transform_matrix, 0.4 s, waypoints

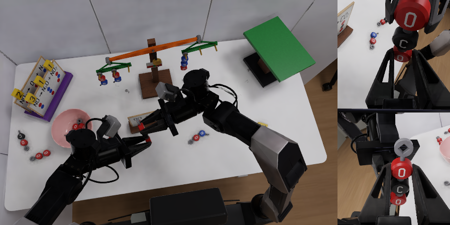R 267 57 297, -24 96 -14, 87 15 -47, 23. L 238 61 253, 24 -90 -35, -73 -41 54, 25. Camera 84 16 944, 32 -5 -95, -15 -99 0
right matrix: 0.425 0.872 -0.244 0.267 0.237 0.153 0.959 0.057 0.874 -0.465 -0.141 0.297; gripper: 0.023
left matrix: 0.633 -0.735 0.243 0.238 -0.125 -0.407 -0.905 0.061 0.764 0.543 -0.350 0.253; gripper: 0.025

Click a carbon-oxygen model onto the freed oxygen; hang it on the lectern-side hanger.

right matrix: 0.441 0.861 -0.254 0.266 0.250 0.154 0.956 0.057 0.862 -0.485 -0.147 0.291; gripper: 0.000
left matrix: 0.625 -0.738 0.256 0.237 -0.113 -0.409 -0.905 0.060 0.772 0.537 -0.339 0.251; gripper: 0.000
